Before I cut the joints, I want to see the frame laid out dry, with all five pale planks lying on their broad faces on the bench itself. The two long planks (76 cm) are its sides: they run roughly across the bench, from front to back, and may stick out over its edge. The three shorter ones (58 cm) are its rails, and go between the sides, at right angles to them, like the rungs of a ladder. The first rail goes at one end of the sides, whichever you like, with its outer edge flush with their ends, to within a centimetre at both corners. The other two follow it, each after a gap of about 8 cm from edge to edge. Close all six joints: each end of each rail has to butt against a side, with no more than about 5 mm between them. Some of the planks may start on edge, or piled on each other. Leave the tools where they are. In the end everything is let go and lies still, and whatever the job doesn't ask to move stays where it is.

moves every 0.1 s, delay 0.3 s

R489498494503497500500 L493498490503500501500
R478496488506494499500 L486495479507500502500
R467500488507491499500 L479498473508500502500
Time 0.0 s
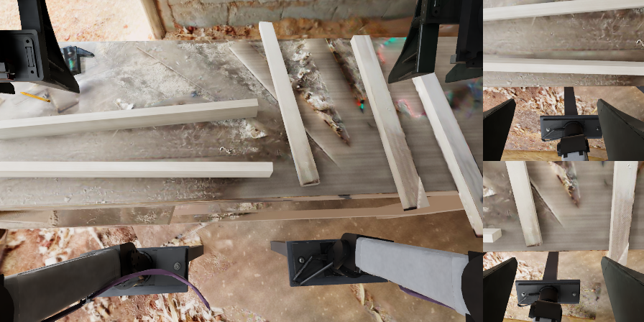C571 R568565308499588547600500502087 L432564303500588547600500501087

R462503489507490500500 L478499473509502502500
R466508492505492501500 L481504479506504501500
R467513494502493501500 L480509482504505501500
R466514494502492500500 L478511482504505501500
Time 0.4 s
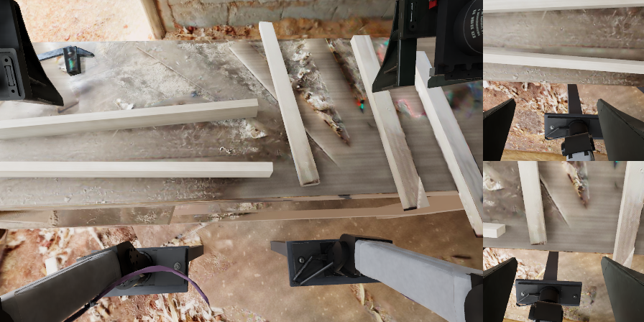C571 R561567306495587549599500511087 L425565296496586550600502506087

R464514494503491500500 L476511480505504501500
R475507495504495500500 L485505487505506501500
R476508496502495500500 L485506490505506501500
R473512498502494500500 L481509490505506500500
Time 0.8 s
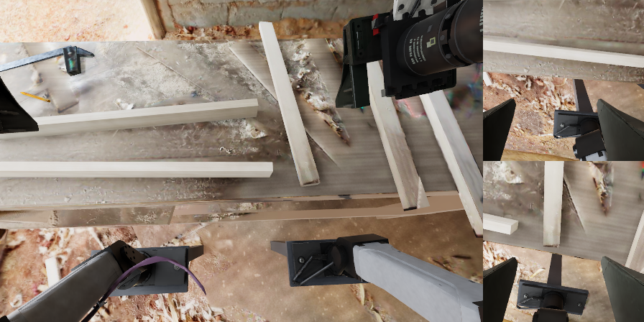C571 R548574305488587548597500524087 L416569288493586551600502509087

R467517498500492500500 L475514487504504499500
R477511498500495500500 L484509493504505500500
R476511499500495500500 L483509494504506500500
R471515501500494500500 L479511491504505499500
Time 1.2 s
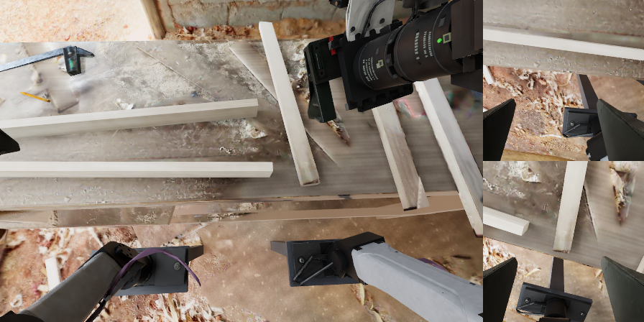C571 R538580304483587546594500535087 L408573282492585552599502511087

R464522499499492499500 L472515487504504499500
R475517499499495499500 L481511493504505499500
R474513498500495500500 L480507493505505501500
R469511499501493500500 L476504490507504503500
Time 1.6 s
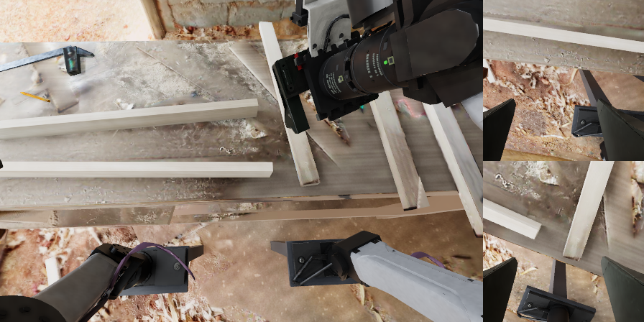C571 R529584303479588544590500544087 L400577276492585552599502512087

R461514497501490500500 L470506486507503503500
R472513497500493500500 L478505492506504502500
R472509498502494501500 L481506494506505502500
R466504500503493502500 L480507492506504502500
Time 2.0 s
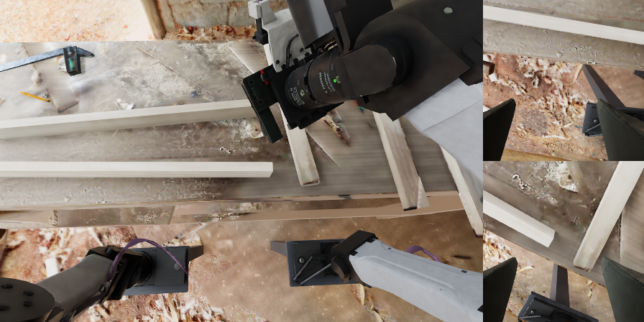C571 R519589302475588541585500553087 L391580271491584553599502514087

R457504500504490502500 L477510488506503501500
R469503501503493501500 L483508493505503501500
R469501501503493501500 L488507497505503500500
R465501501504491502500 L491506498504503500500
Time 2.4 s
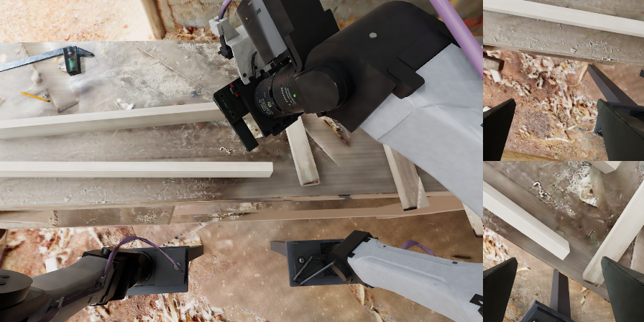C571 R508593301470587539578499562087 L384583265490583554599502514087

R456503500504488502500 L490508496504502499500
R466499501504491502500 L492507498504501499500
R465497501504491502500 L496503502504502500500
R461496501505489502500 L499500505504502500500
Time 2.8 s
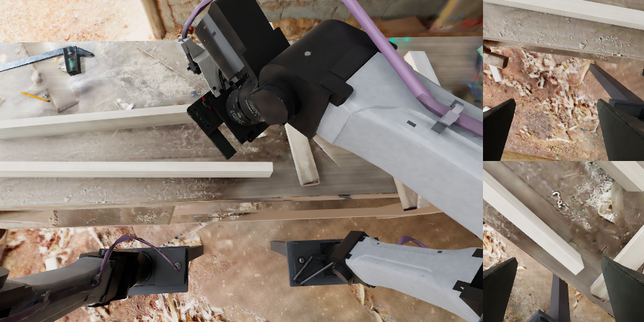C571 R497598300467588535572499570087 L380586262491583555599501514087

R453499499505486502500 L499500505504502500500
R465498500504489502500 L499500505504501500500
R464497500504489502500 L499500506504501500500
R459496500504487503500 L499500506504501500500
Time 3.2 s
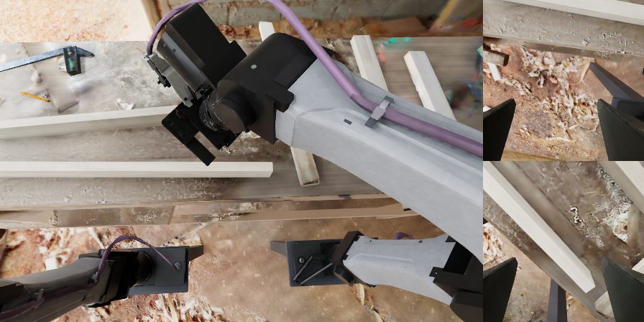C571 R487601299464588532563498577087 L378587260491583555599501514087

R449497497505484503500 L500500505504501500500
R462498497504488503500 L500500505504501499500
R461497496503488503500 L500500505504501499500
R457495497503487503500 L500499506504501500500
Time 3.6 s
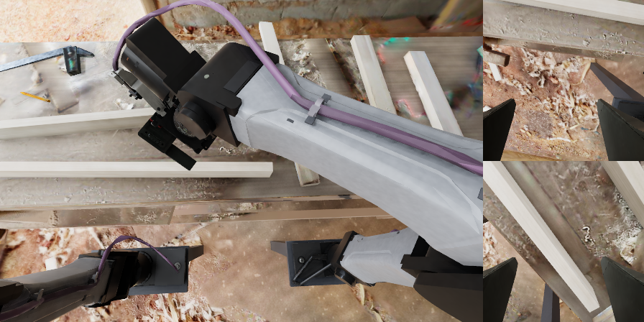C571 R476604299462587530554495584087 L378587260491583555599501514087

R449496495503484503500 L500499505504501500500
R461497494502487503500 L500499505504501500500
R462497493502487503500 L500499505504501500500
R459495493502486503500 L500499505504501500500
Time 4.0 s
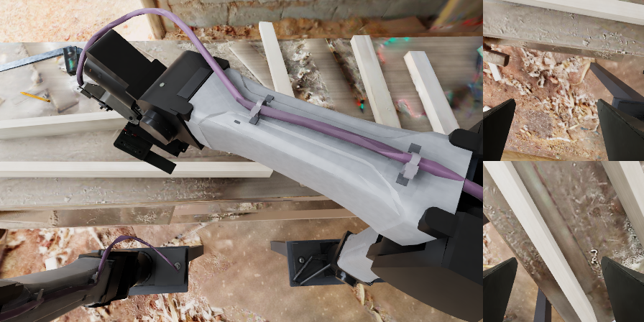C571 R465606298458587527543493590087 L378587260491583555599501514087

R451497491503484503500 L500499505504501500500
R463499491502487502500 L500500505504501500500
R463500491501487502500 L500500503
R459498492501486502500
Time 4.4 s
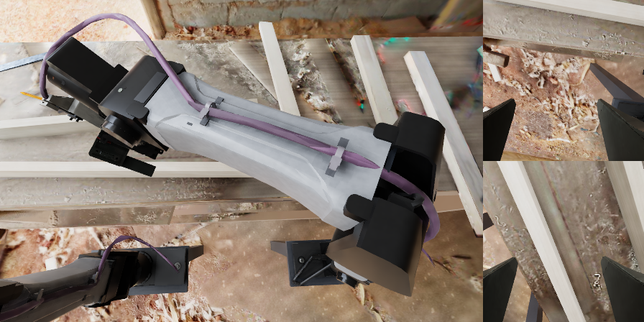C571 R453608297455586523531492595087 L378587261491583555599501514087

R451497491502484504500
R462499489501487503500
R465501488501487502500
R466501490500488502500
